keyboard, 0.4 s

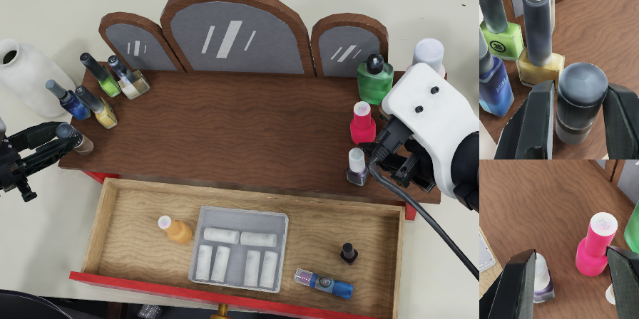R 21 502 212, -63 55 54, 66 2 75, 31. L -343 538 265, 70 42 58, 64 -1 -77, 21. Camera 709, -21 91 36, 97 23 0

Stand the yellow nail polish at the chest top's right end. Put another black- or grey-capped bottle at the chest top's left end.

R> a55 r1 s10 i1 q5 j1 L> a1 f7 w5 q1 z15
